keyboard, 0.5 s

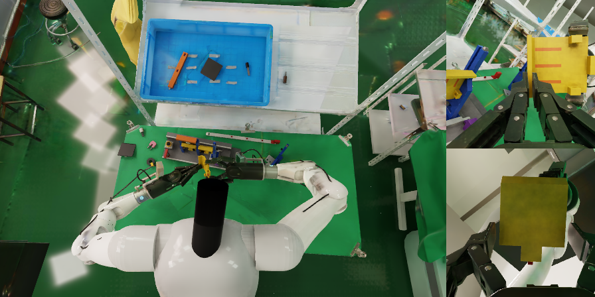R -64 1086 249, -100 1 4, -1 81 -59, 81. L -97 1131 275, 89 -6 46, 34 -59 -74, 5. Camera 1347, 1 95 30, 100 -1 0

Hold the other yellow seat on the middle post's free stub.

R> d18 s1 L> r1 s1 x5
